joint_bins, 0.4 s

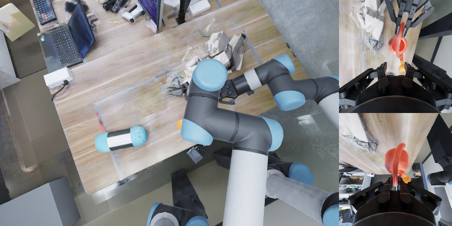R joints -199 -93 118 -98 -37 69, 469 -58 251, 8 82 -57, -99 11 1, 14. L joints -218 -89 93 -93 -90 43, 473 51 320, 0 1 -100, -99 -15 0, 53. Camera 377 198 963, 16 -8 -98, -43 -90 0

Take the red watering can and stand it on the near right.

84 129 126 171 107 68 1 137 123 124 136 128 137 158
